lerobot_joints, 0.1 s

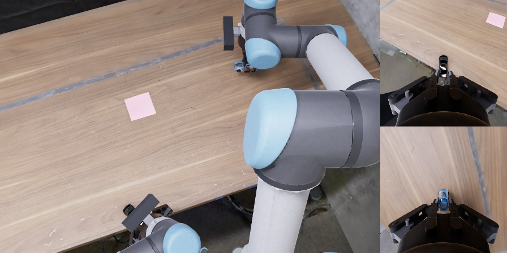R joints -201 -64 99 -125 -90 -90, 617 -338 80, 0 0 -100, 94 -34 0, 23. L joints -258 -97 155 -138 -61 -109, 291 85 36, 44 24 -87, 48 -88 0, 23. Camera 36 49 1135, 39 -14 -91, -34 -94 0
{"right_j1.pos": -200.5, "right_j2.pos": -63.6, "right_j3.pos": 98.9, "right_j4.pos": -125.3, "right_j5.pos": -89.9, "right_j6.pos": -90.5, "right_grip.pos": 27, "left_j1.pos": -258.2, "left_j2.pos": -97.4, "left_j3.pos": 154.8, "left_j4.pos": -138.0, "left_j5.pos": -61.4, "left_j6.pos": -109.4, "left_grip.pos": 27}

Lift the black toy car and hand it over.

{"right_j1.pos": -193.4, "right_j2.pos": -63.7, "right_j3.pos": 99.0, "right_j4.pos": -125.3, "right_j5.pos": -89.9, "right_j6.pos": -91.9, "right_grip.pos": 0, "left_j1.pos": -258.2, "left_j2.pos": -97.5, "left_j3.pos": 154.8, "left_j4.pos": -138.0, "left_j5.pos": -61.4, "left_j6.pos": -109.4, "left_grip.pos": 0}
